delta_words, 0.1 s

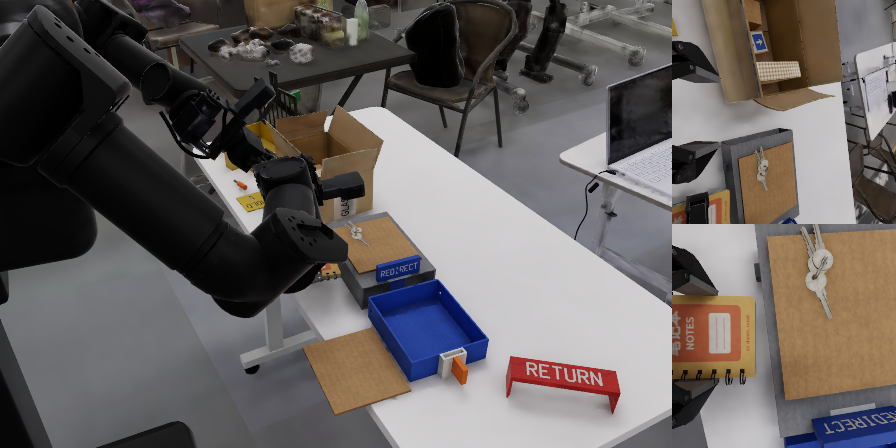R -51 717 920, 17 98 4, 26 0 -97, 77. L -109 614 1083, 68 71 18, 25 0 -97, 59. Camera 761, 0 56 83, 100 0 0

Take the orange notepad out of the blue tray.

R right 1 down 6 tipaway 0 close 18 L right 0 tipaway 0 open 1
